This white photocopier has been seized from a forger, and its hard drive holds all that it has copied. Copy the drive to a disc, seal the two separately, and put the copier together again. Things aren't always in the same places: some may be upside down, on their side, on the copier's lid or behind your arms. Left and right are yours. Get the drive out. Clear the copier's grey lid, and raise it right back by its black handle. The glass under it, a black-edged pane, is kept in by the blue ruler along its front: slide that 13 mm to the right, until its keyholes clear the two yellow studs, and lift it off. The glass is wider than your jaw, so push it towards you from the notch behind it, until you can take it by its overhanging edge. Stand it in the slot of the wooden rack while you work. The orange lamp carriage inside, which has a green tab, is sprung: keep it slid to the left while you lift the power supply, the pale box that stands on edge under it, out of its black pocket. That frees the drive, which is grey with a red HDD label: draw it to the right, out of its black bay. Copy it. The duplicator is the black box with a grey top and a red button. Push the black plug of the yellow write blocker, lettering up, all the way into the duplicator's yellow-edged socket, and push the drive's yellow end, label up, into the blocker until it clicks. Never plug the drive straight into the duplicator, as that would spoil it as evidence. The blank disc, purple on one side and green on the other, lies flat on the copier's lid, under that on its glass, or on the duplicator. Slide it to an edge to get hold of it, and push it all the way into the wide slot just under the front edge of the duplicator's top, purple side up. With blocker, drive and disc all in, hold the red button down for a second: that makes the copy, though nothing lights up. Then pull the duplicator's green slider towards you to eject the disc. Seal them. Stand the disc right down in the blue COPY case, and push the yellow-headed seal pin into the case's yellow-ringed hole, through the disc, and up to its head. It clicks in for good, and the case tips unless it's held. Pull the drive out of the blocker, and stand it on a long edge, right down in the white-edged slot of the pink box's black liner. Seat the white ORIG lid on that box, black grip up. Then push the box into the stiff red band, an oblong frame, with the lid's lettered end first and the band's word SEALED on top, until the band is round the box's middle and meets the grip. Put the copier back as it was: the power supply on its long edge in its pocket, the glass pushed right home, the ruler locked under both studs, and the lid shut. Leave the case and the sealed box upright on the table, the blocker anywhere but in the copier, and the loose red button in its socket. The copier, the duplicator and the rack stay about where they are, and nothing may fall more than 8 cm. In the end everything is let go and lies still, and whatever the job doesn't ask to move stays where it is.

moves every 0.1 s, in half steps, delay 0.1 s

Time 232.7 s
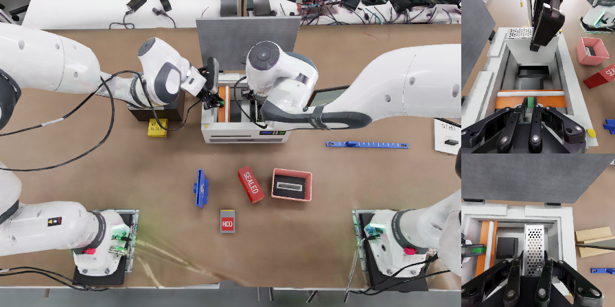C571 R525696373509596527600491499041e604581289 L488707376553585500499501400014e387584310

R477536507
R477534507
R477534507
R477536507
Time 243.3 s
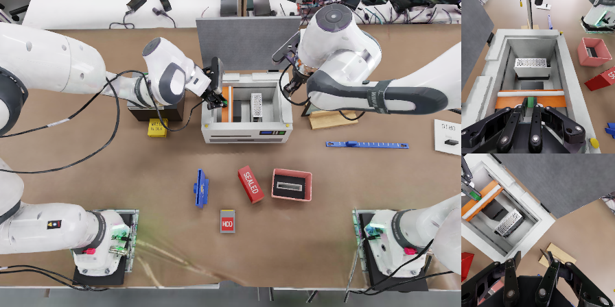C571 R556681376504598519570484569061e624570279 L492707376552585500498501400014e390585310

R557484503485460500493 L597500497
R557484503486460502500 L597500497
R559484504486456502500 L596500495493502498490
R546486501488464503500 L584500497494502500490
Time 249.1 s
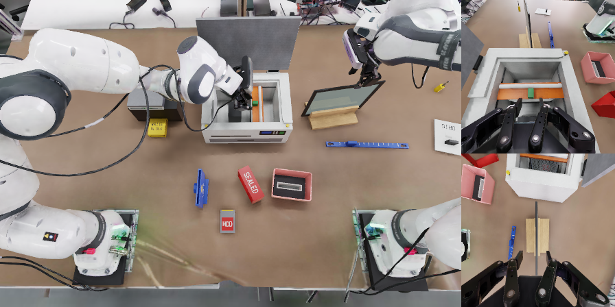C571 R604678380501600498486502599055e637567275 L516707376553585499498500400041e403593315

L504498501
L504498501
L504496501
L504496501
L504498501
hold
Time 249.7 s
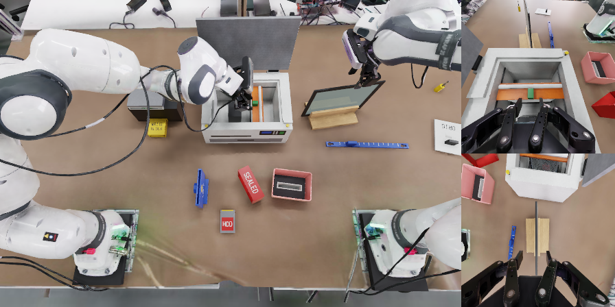C571 R604678381501600498486502599055e637567275 L516707375553585499498500400041e403593315

hold
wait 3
L488484501
L478466502
L465444500499498502500
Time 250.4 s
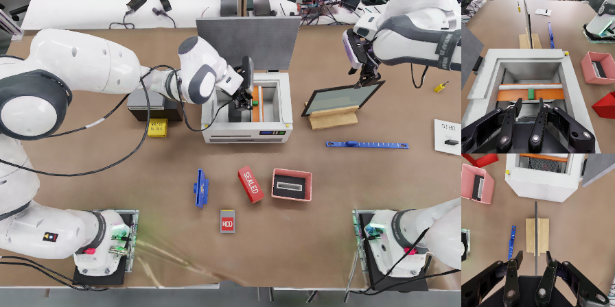C571 R604678381501600498486502599055e637567275 L516706376553585499498500400041e403592315

L450426493
L446420470494490508536
L445424445491480511536
L450438412487470518535
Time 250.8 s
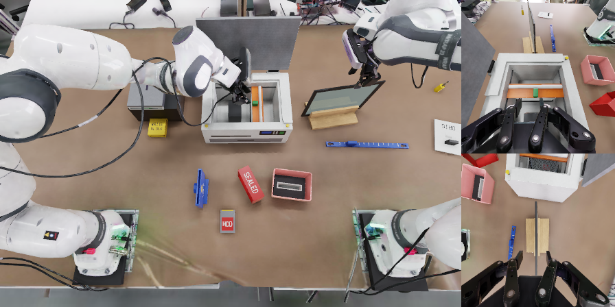C571 R604678381501600498486502599055e637567275 L514699378552585500501500400048e401588311

L454448390485464521522
L459464406488470518510
L461474405493468519500
L459482406493466519500
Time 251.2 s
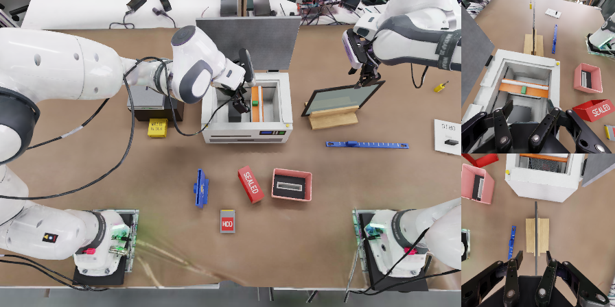C571 R604678381501600498486502599055e637567275 L512691366546589502517494402076e401580300

L460490418493470519500
L462494411495470518500
L462496409495468518500
L460500411496468516500
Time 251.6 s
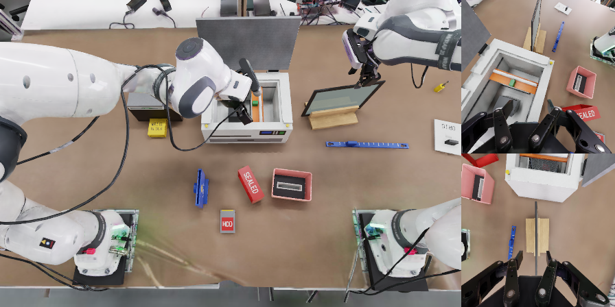C571 R604678381501600498486502599055e637567275 L512690354539592504533491406076e402575291

L459504408496468516500
L456506404496468516500
L454508405498466515500
L452512404498466513500
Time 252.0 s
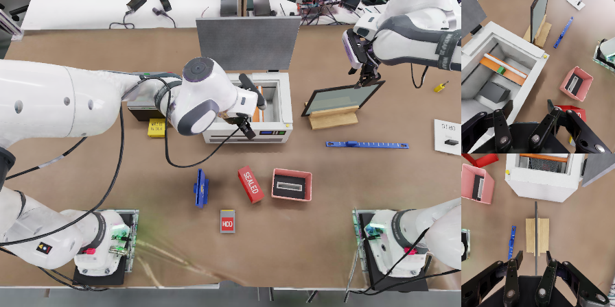C571 R604678381501600498486502599055e637567275 L511691341532594506548489413076e403573283

L450514404499466513500
L446516405499468513500
L451510431500476508500
L450512433502478508500
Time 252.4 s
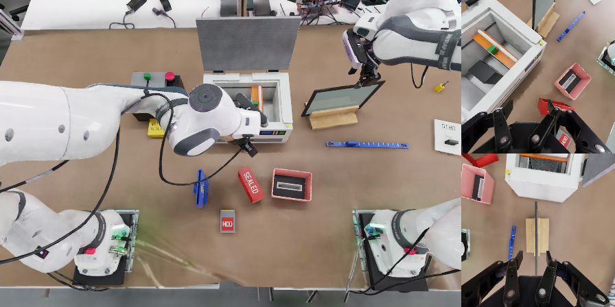C571 R604678381501600498486502599055e637567275 L509694326525596508563490423076e402571277

L448516434502476508500
L447522422502472508500
L453516436502478506500
L452516433502478506500
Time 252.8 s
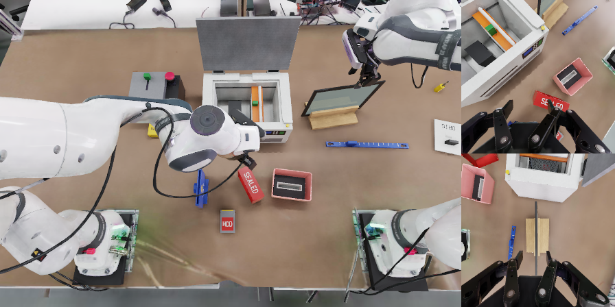C571 R604678381501600498486502599055e637567275 L506698315521597509572491431076e402569273

L449516431502476506500
L447522422502474506500
L451516437503480503500
L450518435503480503500
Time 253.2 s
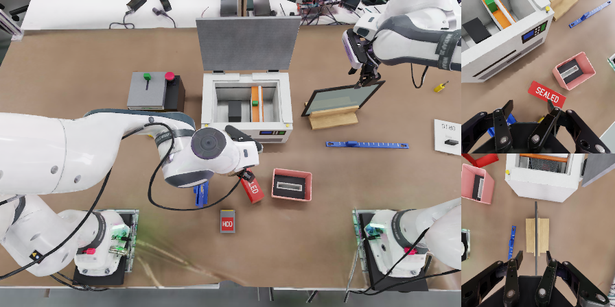C571 R604678381501600498486502599055e637567275 L503702304517598510580492441076e401569270

L448520436504478505500
L446524426504474505500
L453518443503480503500
L454518440503478503500
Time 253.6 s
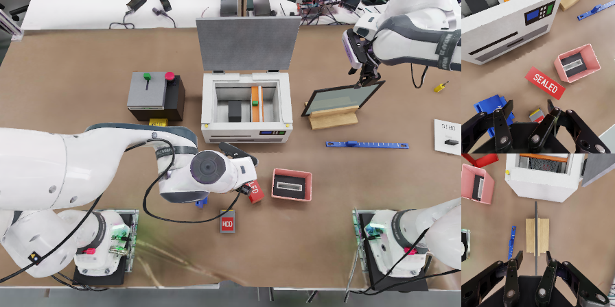C571 R604678381501600498486502599055e637567275 L499706293513599510587493451076e401568267

L453520438503476503500
L451526429504472505500
L457520444505480503500
L458524441504478505500
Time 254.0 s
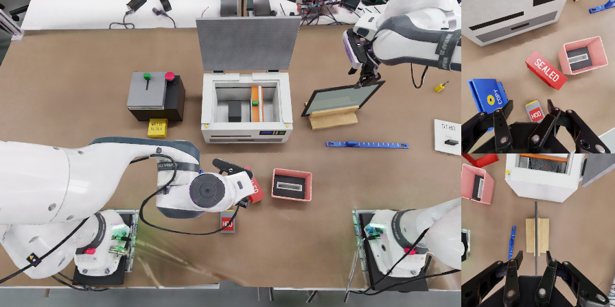C571 R604678381501600498486502599055e637567275 L496710283510599511592495462076e401568265

L462528438504474505500
L463532436502472506500
L467538426500472506500
L472540429498472507500
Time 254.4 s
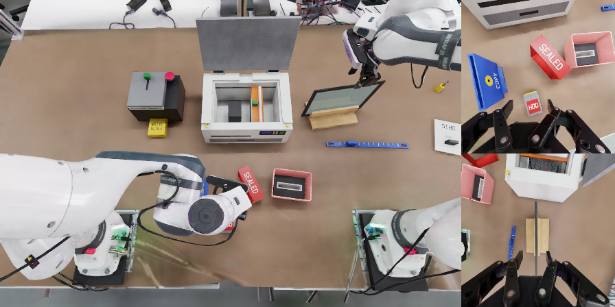C571 R604678381501600498486502599055e637567275 L494713273508599513597496474076e402569264

L475538441498476507500
L482534451500478506500
L487528462500482506500
L493522469500484506500
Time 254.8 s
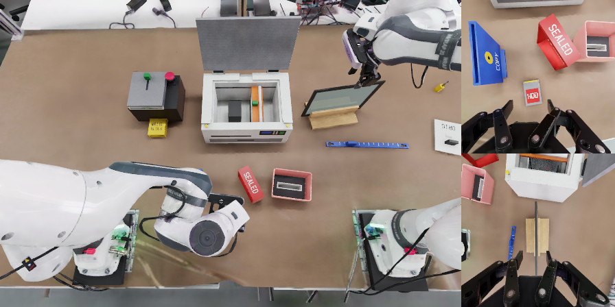C571 R604678381501600498486502599055e637567275 L492718263505599513599496487076e406570264

L495518476500486506500
L496514487502490506500
L495512489502492506500
L493512491502492506500
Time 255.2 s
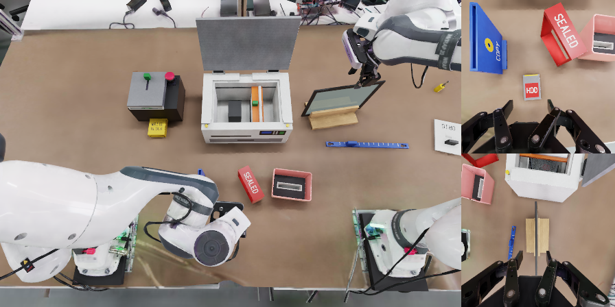C571 R604678381501600498486502599055e637567275 L492720258503599513600497494076e409571265

L493512490502492506500
L493512490502492506500
L493512491502494506500
L493510496
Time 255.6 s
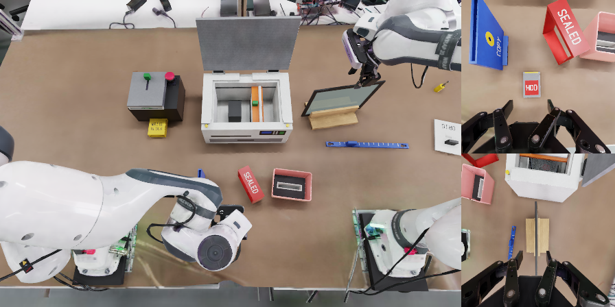C571 R604678381501600498486502599055e637567275 L493721256502599513600498498076e410572266

L492508500
L491506505
L490504507
L491504505
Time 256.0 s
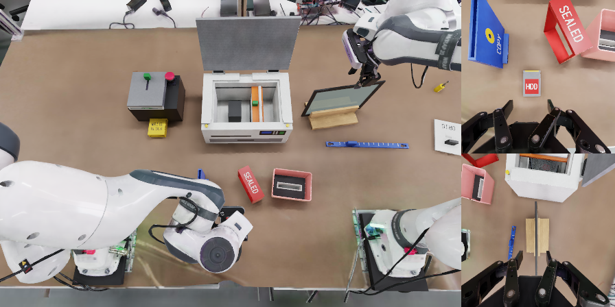C571 R604678381501600498486502599055e637567275 L492722255501599513600499499076e412572266

L494502502
hold
hold
hold
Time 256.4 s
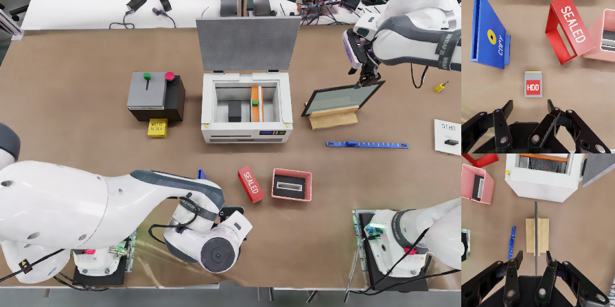C571 R604678381501600498486502599055e637567275 L492722256500599513600501499076e412572266

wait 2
L501510504
L504522505
L505532505499502498500
L506540500
L507542496
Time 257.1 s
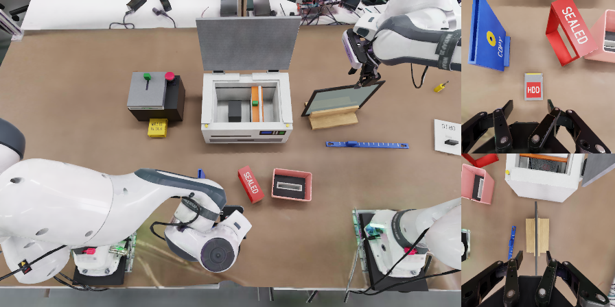C571 R604678381501600498486502599055e637567275 L491724258500599515600501499076e414573267

L509542495
L509540495
L510538497
L509528495
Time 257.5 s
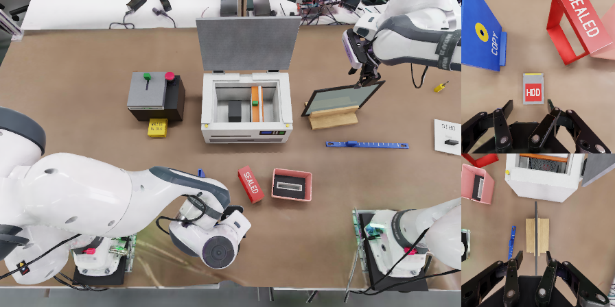C571 R604678381501600498486502599055e637567275 L491730258499599515600501498076e418576270

L509524495
L509520493
L509520495
L507514494
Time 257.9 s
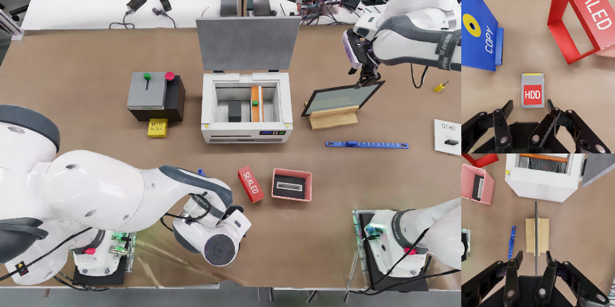C571 R604678381501600498486502599055e637567275 L491734259499599515600501498076e422579272

L507514494
L507516494
L507516496
L507516494
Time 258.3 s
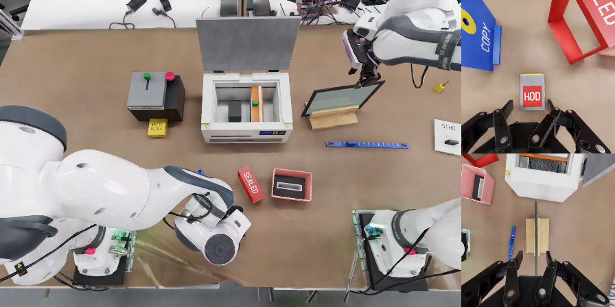C571 R604678381501600498486502599055e637567275 L491737259499599515600501498076e424580272

L508510491
L508506491
L508502491
L506498492
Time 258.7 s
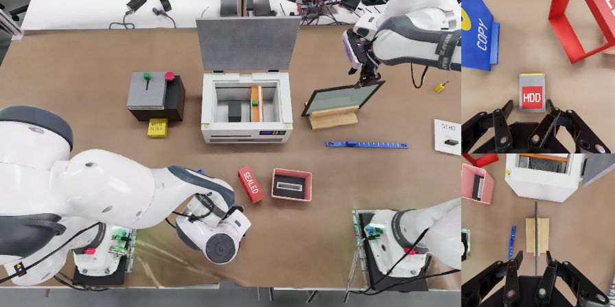C571 R604678381501600498486502599055e637567275 L491739259499599515600501498076e425581273

L506498492
L506498492
L505498495
hold
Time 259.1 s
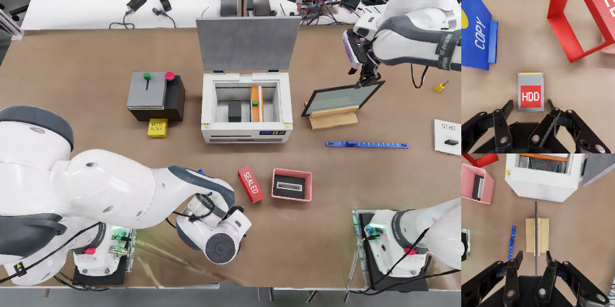C571 R604678381501600498486502599055e637567275 L492738259500599514600500498076e425581273

hold
hold
hold
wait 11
L498500501500500500460
